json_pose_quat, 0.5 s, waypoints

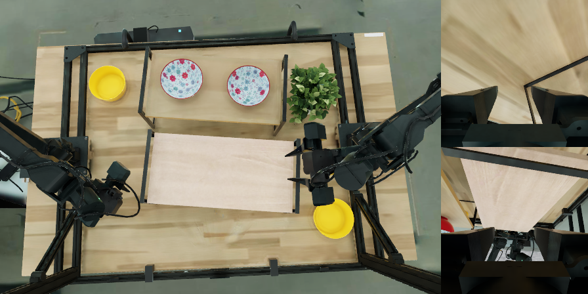R -91 -192 255, 2 74 -67, -100 -3 -6, 52. L -135 281 71, -16 -40 -90, 79 -60 13, 50. Camera -185 -20 1029, 19 0 -98, -5 -100 -1
{"right": {"position": [-0.091, -0.192, 0.255], "rotation": [0.300, -0.666, 0.627, 0.271], "gripper": 0.052}, "left": {"position": [-0.135, 0.281, 0.071], "rotation": [0.151, 0.879, 0.423, -0.161], "gripper": 0.050}}

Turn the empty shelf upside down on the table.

{"right": {"position": [-0.117, -0.204, 0.246], "rotation": [0.349, -0.776, 0.485, 0.204], "gripper": 0.051}, "left": {"position": [-0.139, 0.276, 0.077], "rotation": [0.207, 0.931, 0.267, -0.136]}}
